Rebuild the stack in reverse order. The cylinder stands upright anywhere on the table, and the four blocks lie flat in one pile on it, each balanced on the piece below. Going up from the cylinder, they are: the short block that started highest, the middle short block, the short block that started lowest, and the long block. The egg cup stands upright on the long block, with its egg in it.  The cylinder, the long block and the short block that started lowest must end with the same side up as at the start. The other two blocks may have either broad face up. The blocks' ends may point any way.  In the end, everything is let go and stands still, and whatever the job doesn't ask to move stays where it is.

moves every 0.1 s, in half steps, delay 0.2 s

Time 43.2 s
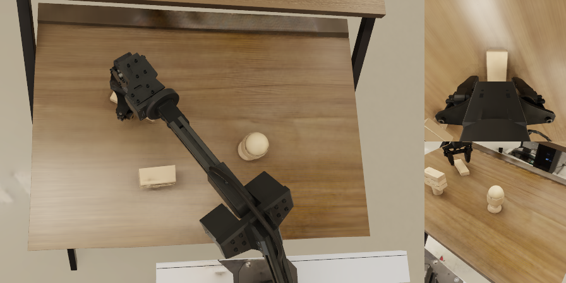C574 R499687306499600500458500409045

R506496505
R506496505
R506496505
R505496504
R503496502
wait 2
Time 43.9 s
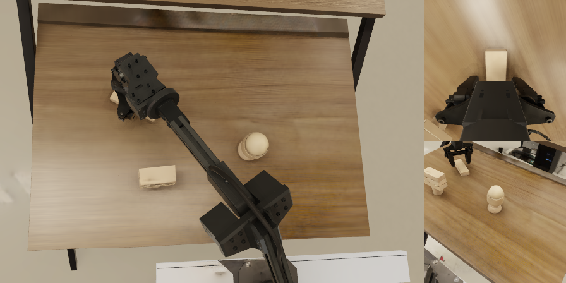C574 R500688307500600500458499409045

hold
R499508502
R500520500
R498520499
R501522498
R501518498498502499493
R501514498498500499493
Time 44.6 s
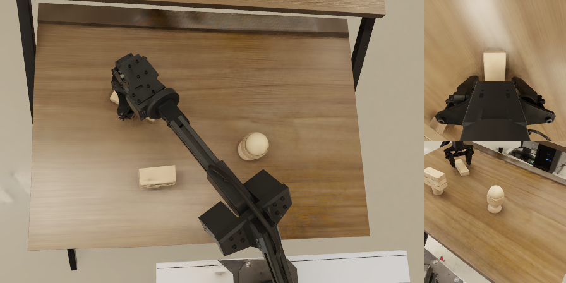C574 R500690307499600500458500409045

R501508498500500500479
R500506500500500500483
R501504498500500500490
R500504497500500500493
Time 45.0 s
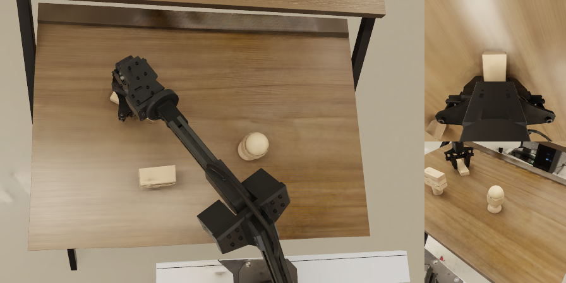C574 R500691307499600500457500410031

R499480502500500500493
R498456503502500501493
R500444500503494502490
R500438497503488502490
R499440484502482501490
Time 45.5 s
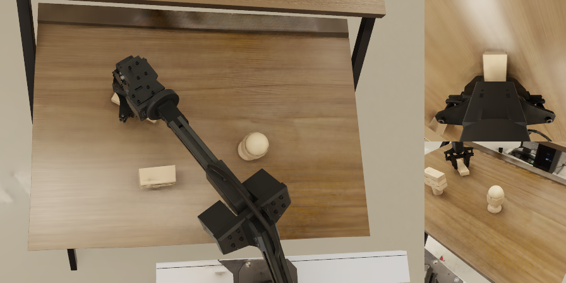C574 R500690306500600499457499410030

R495450474500478500490
R499452469500476500490
R505458464500478500490
R505462461502478501490
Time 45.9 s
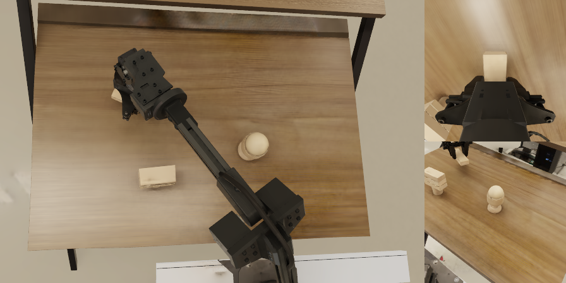C574 R501679305499600500466500406030

R502464458503476502490
R502466451502474501490
R506470446502474501490
R508474440502472501490
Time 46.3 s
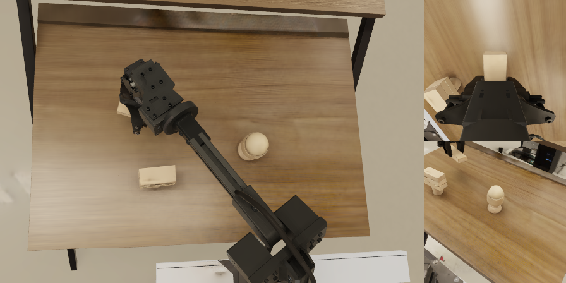C574 R504673297500600499479499402030

R510478435502470501490
R511480433502470501490
R510480435502472501490
R504484458502480501490
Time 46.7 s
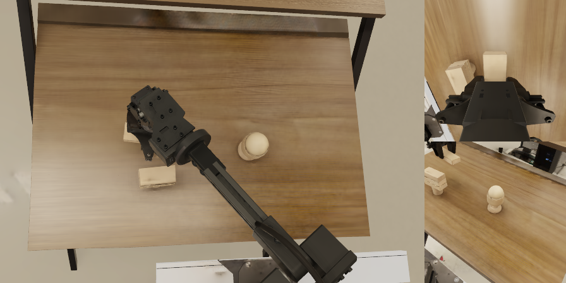C574 R507669286500600498496498400030

R502490464502484501490
R504494462502484501490
R505496461502484501490
R499494474502490501490
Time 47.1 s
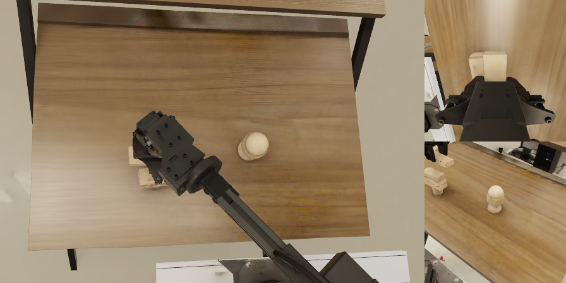C574 R509667277500600498507498400030

R501502483
R501508483
R501510483
R497510488
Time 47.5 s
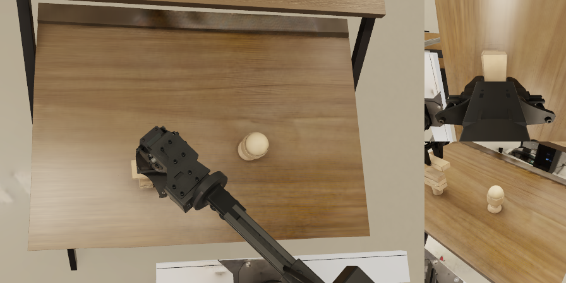C574 R510667273500600498511498401030

R495512494500498500490
R495514496
R496514495
R498510493498498499490
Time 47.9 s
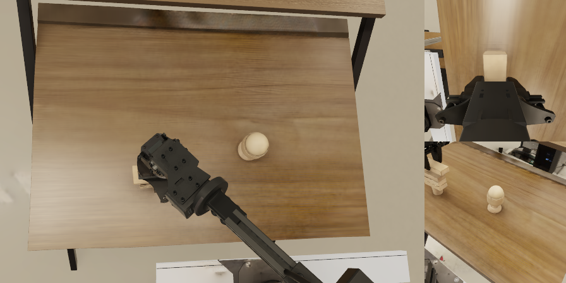C574 R510669272499600499512499401030

R496506495
R495502496
R495502496
R496502495
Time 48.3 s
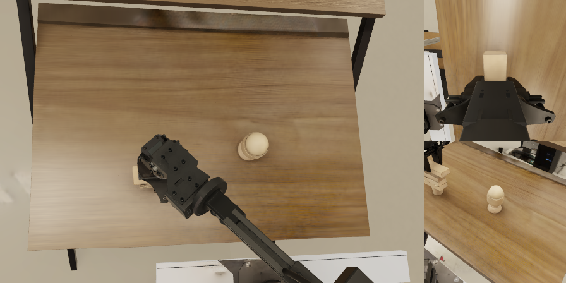C574 R510671272499600499512499401030

R496500495
hold
hold
hold
hold
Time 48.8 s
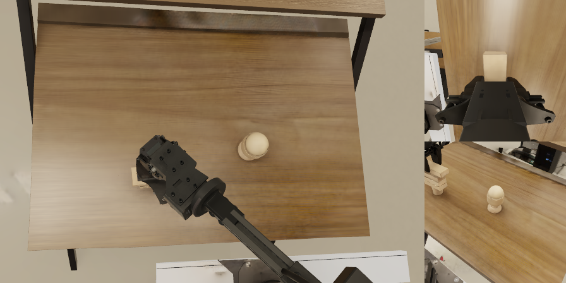C574 R510671271499600499513499401030

R500508500
R497512500500498500490
R497516500502496501490
R497516500
R500510500
R500504500
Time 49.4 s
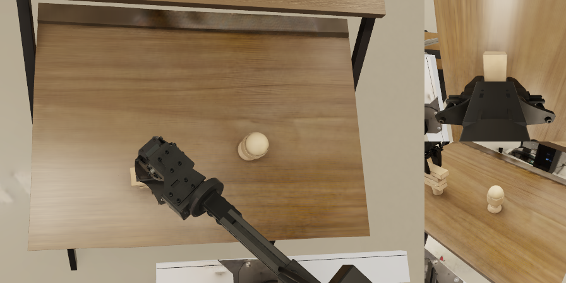C574 R509673271499600499513500401030

hold
hold
R498502499500498500521
R498502499500498500521
R500482500502500501515
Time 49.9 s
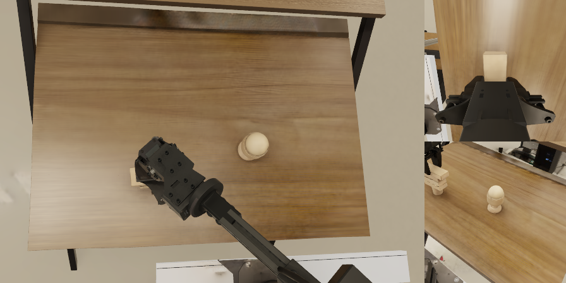C574 R509673271499600500513500401030

R498458503
R508454509503504502500
R519456515503508502500
R533468513502522501500
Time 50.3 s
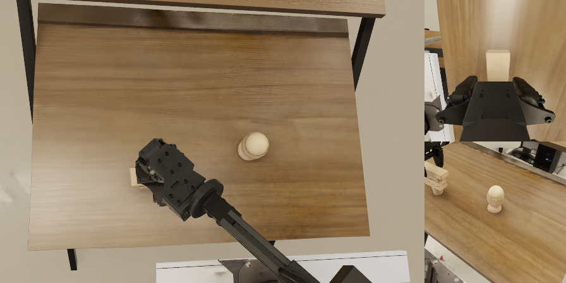C574 R510672271500600498513498401049

R539478512500534500500
R541482512500538500500
R540486510502538501500
R538492509500538500500
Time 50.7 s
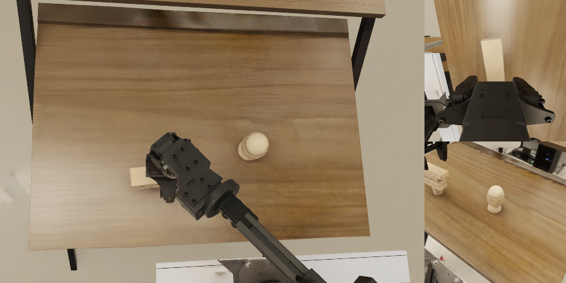C574 R514666272498600499500499400049

R538492509500540500500
R537494511502540501500
R537494514503538502500
R537494514502538501500
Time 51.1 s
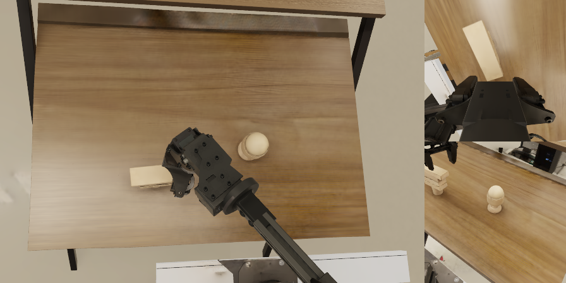C574 R519666273498600500477499403049

R537496511502538501500
R537496511502538501500
R538498509502540501500
R537498511502540501500
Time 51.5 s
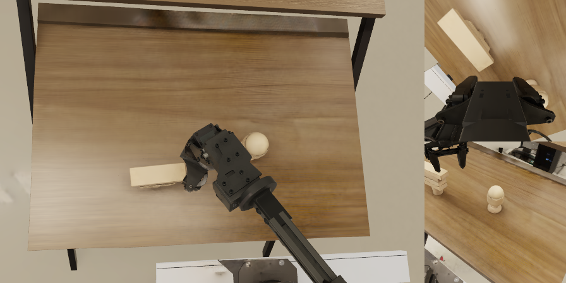C574 R527666275499600500451499413049

R537498511502538501500
R537498511502538501500
R538498509502538501500
R538498509502538501500
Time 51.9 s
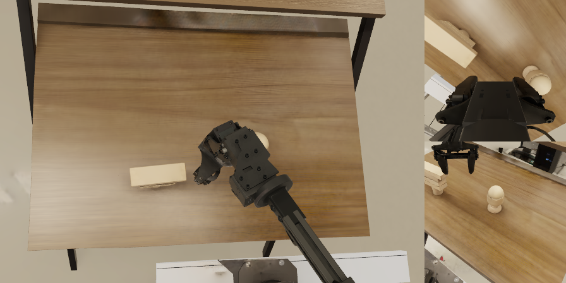C574 R533666276499600500430499428049

R538500509500540500500
R537500508500540500500
R538498509502538501500
R538500509502538501500
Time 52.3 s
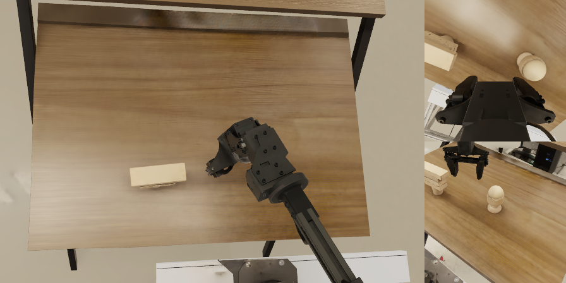C574 R539667278499600500414499448049

R538498509503540500500
R540500508503540500500
R541500509502538501500
R531498506502524501500
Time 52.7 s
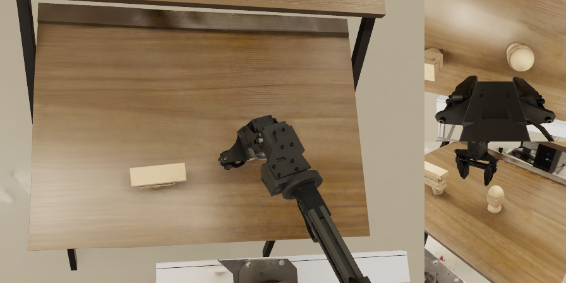C574 R546668279499600500404499472049

R526502505500512500500
R524506505
R524508505
R520506503498504499500
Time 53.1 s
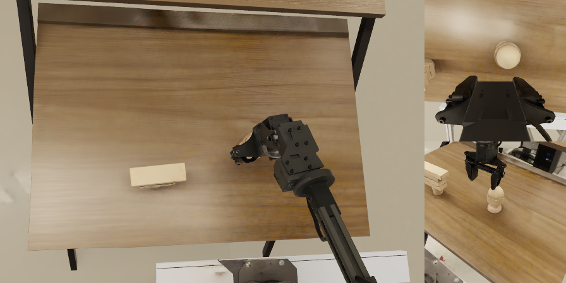C574 R551668280499600501401499485049

R520506503
R516504502
R516506502
R514510501
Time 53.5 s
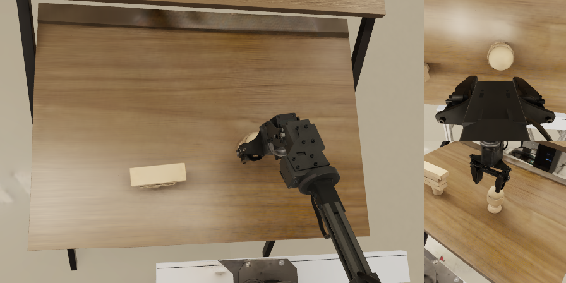C574 R553669281499600501401499487049

R513510500
R510504500
R506500502
R506500502
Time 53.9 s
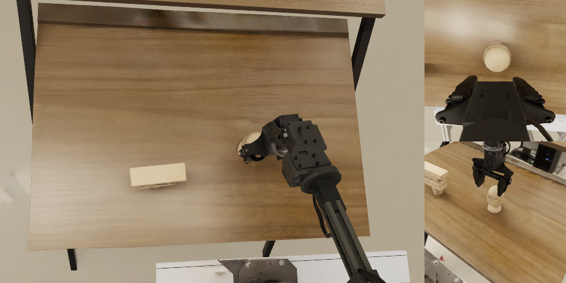C574 R555671281499600501401500487049

R506500502
R504498501
hold
hold
hold
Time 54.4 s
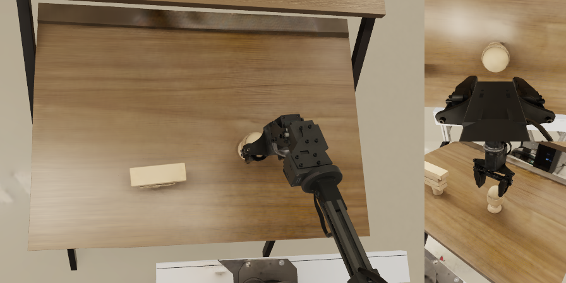C574 R555671281499600501401500488049

R503512500
R503524500
R501534498
R500540497
R500536500
R500532503
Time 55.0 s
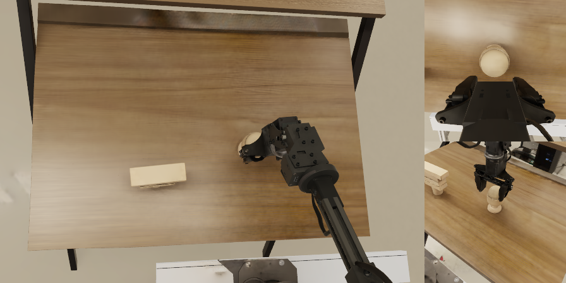C574 R556676281499600502401500488049

R497518513
R497508518500502500500
R497502520
R497498520
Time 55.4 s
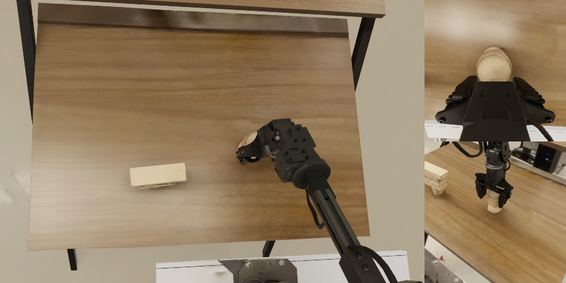C574 R556681282500600500401500488049

R497496520
R495496519
R495498519
R497498518499500502500
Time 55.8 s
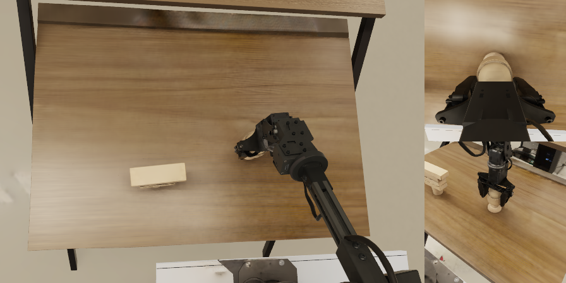C574 R555682285500600501401500488049

R496498512499500502490
R498498506500500500490
R498496503500500500493
R498496503500502500493
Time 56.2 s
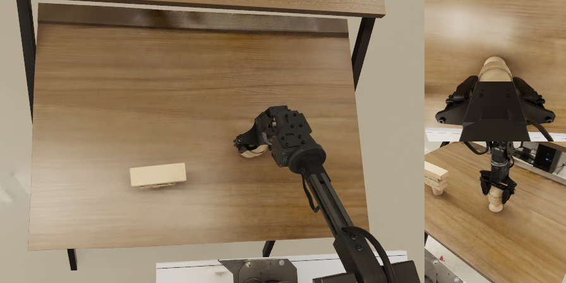C574 R555682287500600500401500488047

R498496506502502501493
R498496506
hold
hold
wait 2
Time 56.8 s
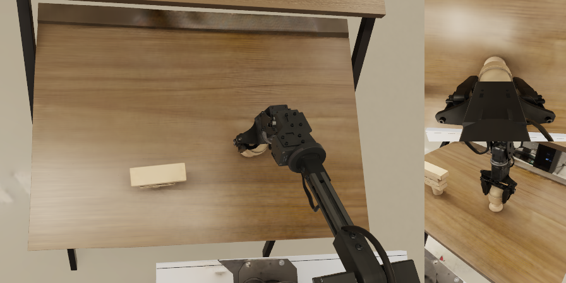C574 R555682287500600501401500488046

hold
R500482500
R499462502503500500490
R490450500504494501490
R481442498504488501490
R475444493504484501490
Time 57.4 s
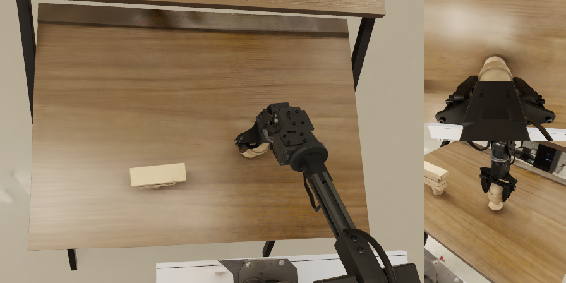C574 R555678287500600499401500488046

R469448491504478501490
R461452488503474500490
R455456486503474500490
R448460483503474500490
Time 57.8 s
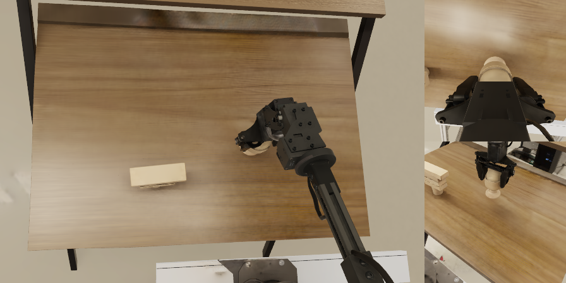C574 R552668286500600500402499479046

R443464479503472500490
R437470477503470500490
R434472474503468500490
R431476472502470501490
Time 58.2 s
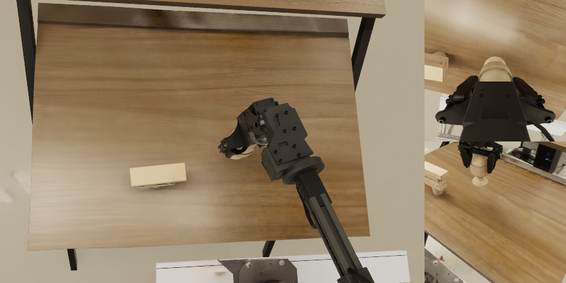C574 R542661283499600500407499465046

R431478472503472500490
R431486472501472498490
R429492471498470499490
R434492474500472500490
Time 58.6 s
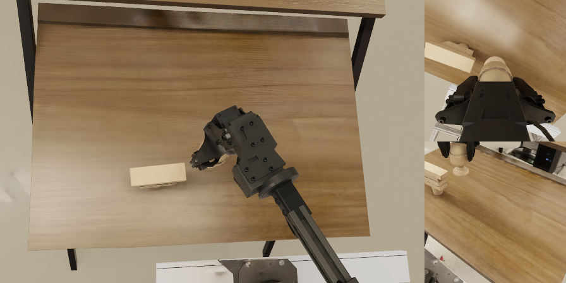C574 R530657278499600500415499448046

R443494476501476498490
R453494479501482498490
R462498484500490500490
R469504488
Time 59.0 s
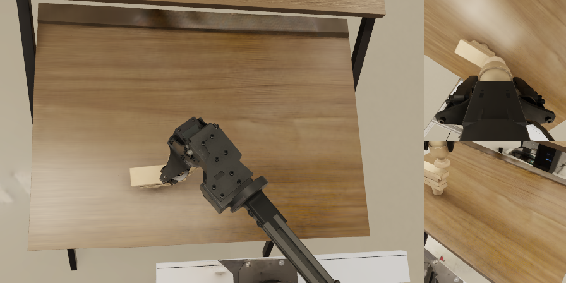C574 R518655274499600500425499434046

R474506491503496500490
R477506490
R482504494
R489508494
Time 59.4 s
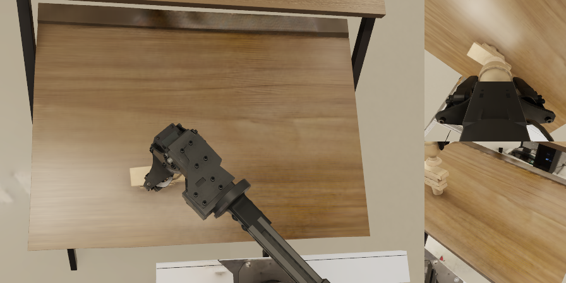C574 R513655272499600500426499432046

R494512495
R496514495498498499490
R498516493
R499514494
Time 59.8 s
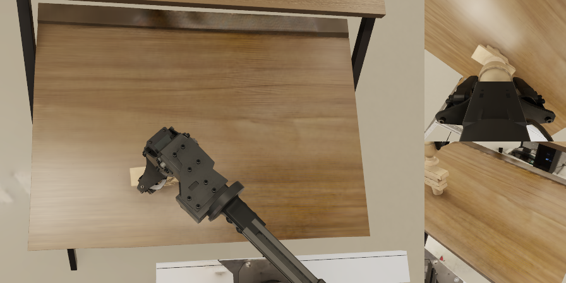C574 R512656271498600500427499432046

R498508496
R498506496
R498504496
R498504496
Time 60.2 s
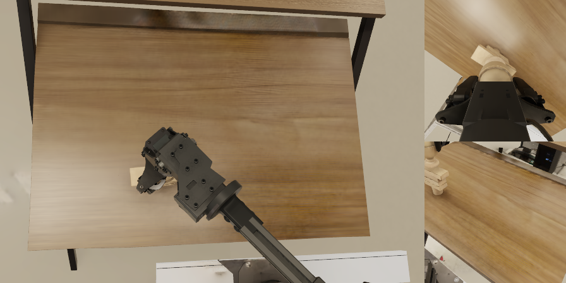C574 R511657271499600500427499432046

R499504494
R498504496
R500502497
hold
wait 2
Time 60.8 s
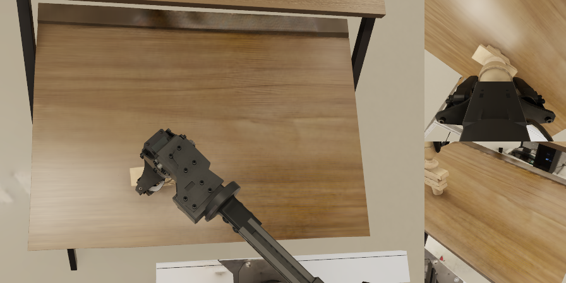C574 R511658271499600500427499431046

R500506500
R500514500
R500516500
R500516500
R500510500
hold
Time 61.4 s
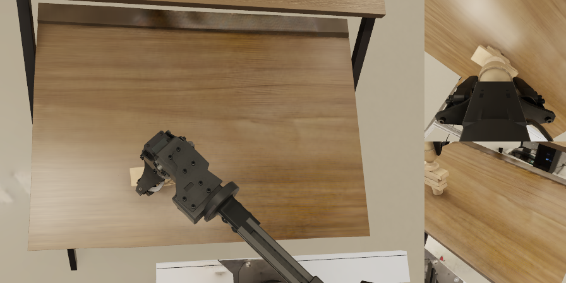C574 R511660271499600500427499431046

hold
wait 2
R500502500498500499514
hold
hold
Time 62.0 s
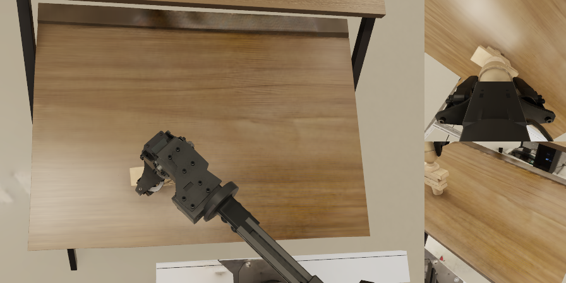C574 R511660271499600500427499431046

hold
R500482500502500501500
R499464502505500504500
R497454500
R497450500
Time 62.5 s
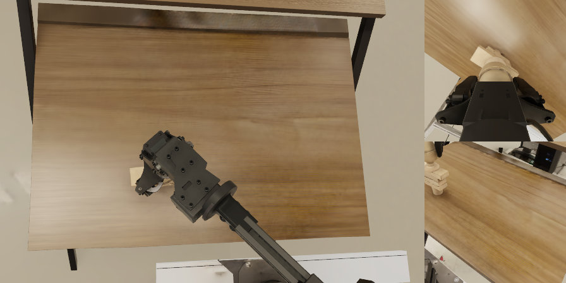C574 R511660271499600499427499431049

R499452502
R499456502
R501456498
R504456495
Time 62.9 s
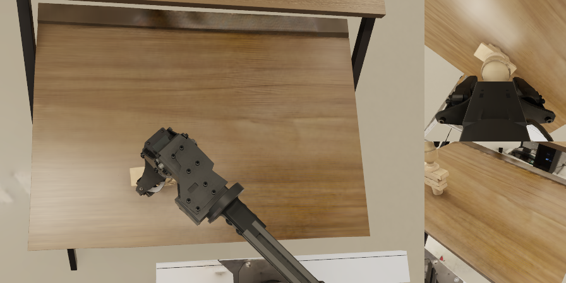C574 R511653270499600500427499431049

R508458493
R509458492
R510460490
R509464492
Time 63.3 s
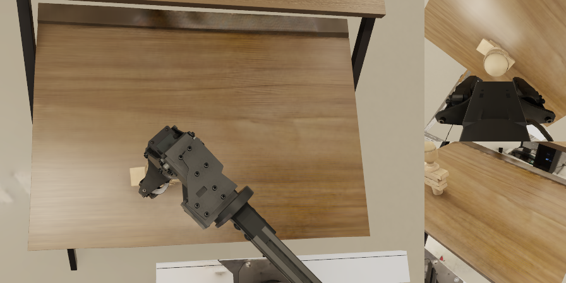C574 R512647269499600500428499431049

R505474496
R503486500
R502492501
R502492501
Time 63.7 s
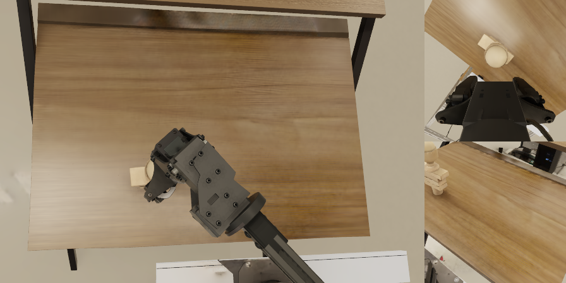C574 R513642268498600500428499431049

R502492501
R502492501
R500492500
R500496500
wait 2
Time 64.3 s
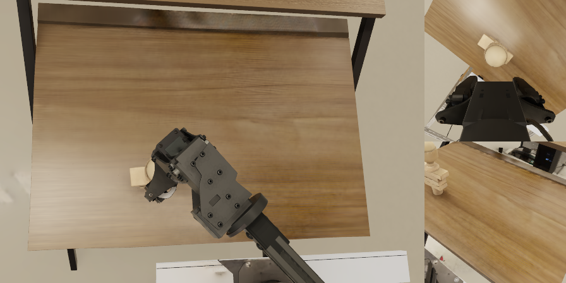C574 R514641268498600501427499431049

hold
hold
hold
hold
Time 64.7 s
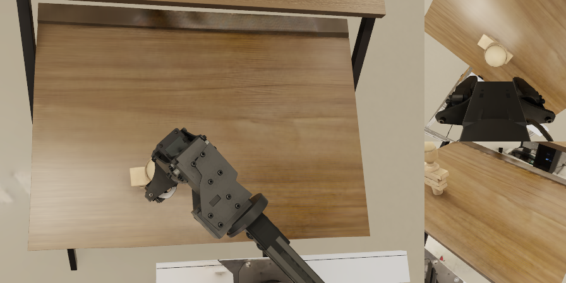C574 R514641268498600501427499431049

hold
hold
hold
hold
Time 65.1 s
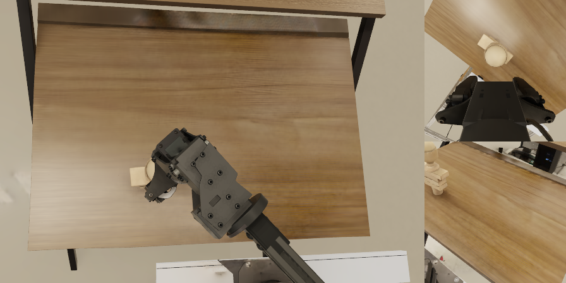C574 R514641268498600501427499431049

hold
hold
hold
hold
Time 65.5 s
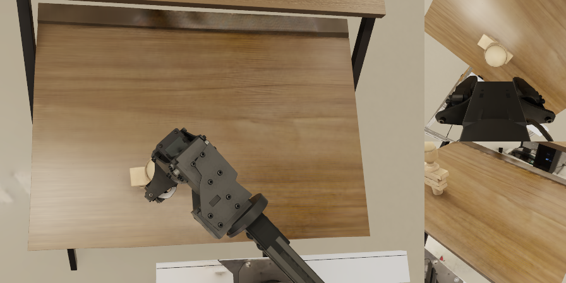C574 R514641268498600501427499431049

done
